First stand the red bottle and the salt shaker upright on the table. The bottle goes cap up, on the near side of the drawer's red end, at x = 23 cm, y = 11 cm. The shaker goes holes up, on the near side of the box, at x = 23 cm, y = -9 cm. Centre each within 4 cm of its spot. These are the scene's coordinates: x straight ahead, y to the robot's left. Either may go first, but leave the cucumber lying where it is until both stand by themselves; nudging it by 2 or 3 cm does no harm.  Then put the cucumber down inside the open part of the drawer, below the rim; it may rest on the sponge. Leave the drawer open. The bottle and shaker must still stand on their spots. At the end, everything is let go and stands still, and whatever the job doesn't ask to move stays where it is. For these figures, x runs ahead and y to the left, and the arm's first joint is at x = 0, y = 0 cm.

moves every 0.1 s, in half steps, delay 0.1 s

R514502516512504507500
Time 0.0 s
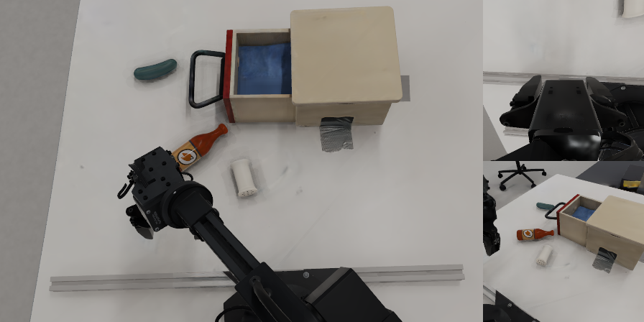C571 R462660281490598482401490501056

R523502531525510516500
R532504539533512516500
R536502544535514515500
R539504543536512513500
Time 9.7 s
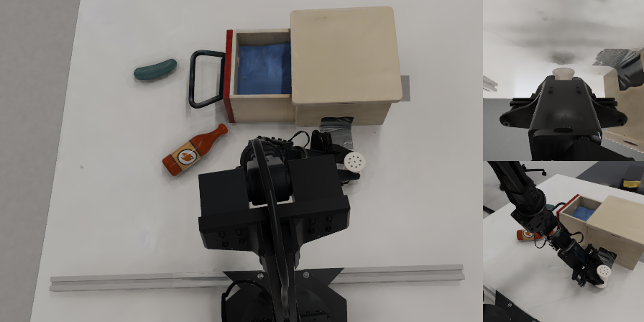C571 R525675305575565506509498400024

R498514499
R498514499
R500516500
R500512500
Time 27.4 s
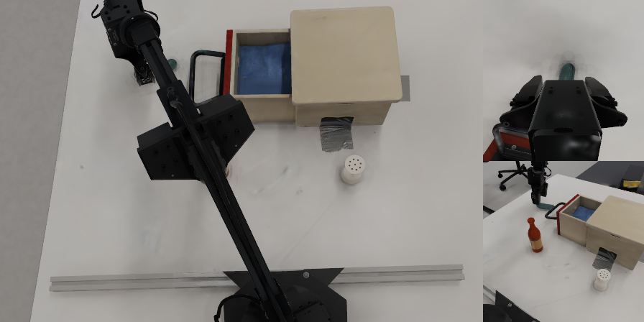C571 R447674351489599496526499403055

R515500507
R510502504
hold
hold
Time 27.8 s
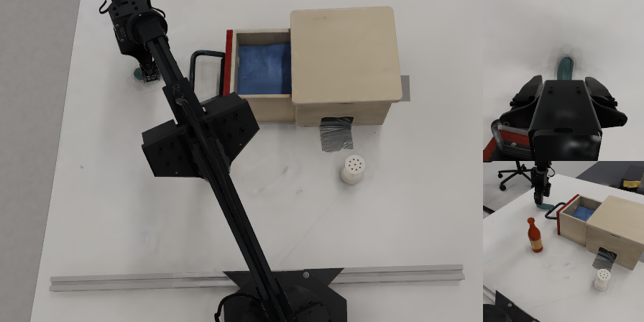C571 R449674352488599496523498403055

hold
R504514500
R506524501
R506528501
R506526501
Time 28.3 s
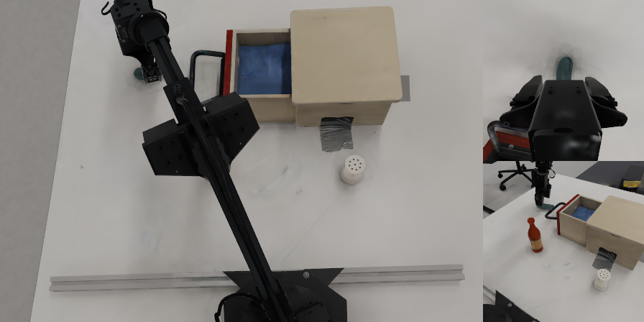C571 R449676352488599496524499403055

R504516500
R502514501
R500514500
R501518498
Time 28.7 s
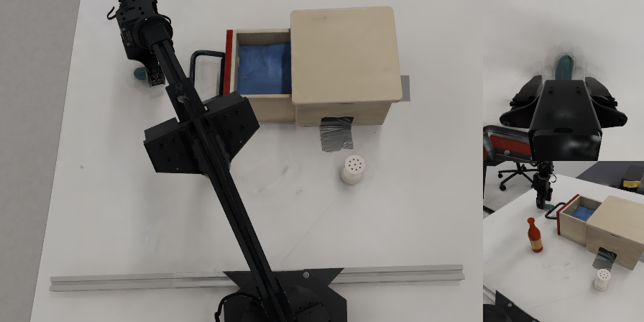C571 R450679352488599495524498403055

R500518500
R500516500
R500508500502500501460
R500504500502500501460
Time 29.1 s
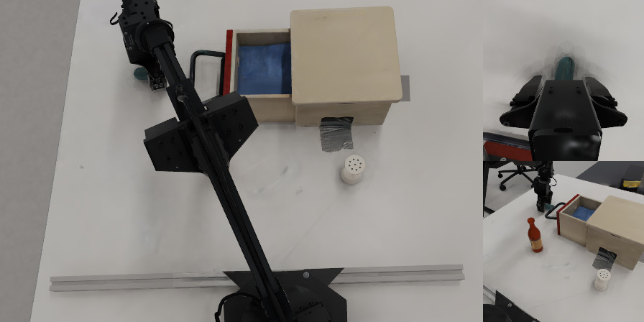C571 R450682352488599495524498403048

R500500500500500500460
R500500500500500500477
R500498500500500500479
R500500500500500500479
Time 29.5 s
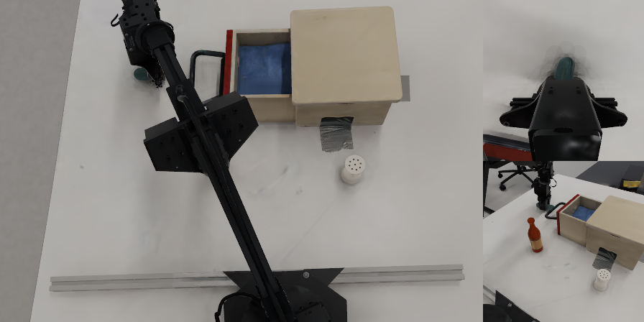C571 R450683352488599495524498403021

R502500501500500500480
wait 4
R495468497
R490436496
R508418495504508500490
R523400498513514501490
R539404491512520500490
